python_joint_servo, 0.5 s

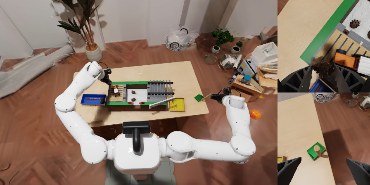R joints -23 10 6 -80 94 34 16, 411 -596 188, 66 2 -75, -15 -97 -16, 74. L joints -15 -49 27 -67 -60 42 -46, 574 212 214, 25 -26 -93, -83 -56 -6, 31. Camera -173 -20 1273, 52 0 -86, -4 -100 -2
right.servo_j([-0.401, 0.168, 0.098, -1.403, 1.640, 0.599, 0.272])
right.gripper.move(0.074)
left.servo_j([-0.261, -0.848, 0.472, -1.178, -1.052, 0.741, -0.807])
left.gripper.move(0.031)

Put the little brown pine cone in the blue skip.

left.servo_j([-0.257, -0.730, 0.493, -1.189, -1.057, 0.755, -0.789])
left.gripper.move(0.020)
